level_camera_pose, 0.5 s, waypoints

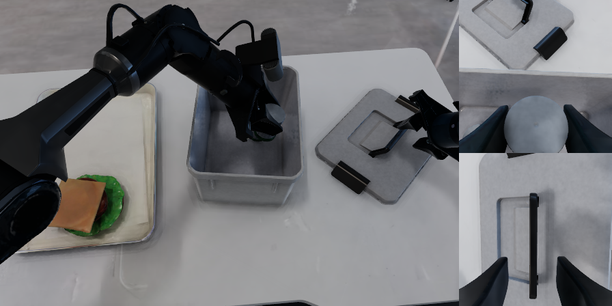R 332 527 374, -17 84 51, 63 49 -60, 36. L 69 456 356, 67 74 -1, -1 -1 -100, 40. Camera 609, 0 85 53, 100 0 0
R583632343483584551563549440036 L517614339567574499499499400040

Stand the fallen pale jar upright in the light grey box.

R582639347483585551563549440030 L517637340558582498501498400027
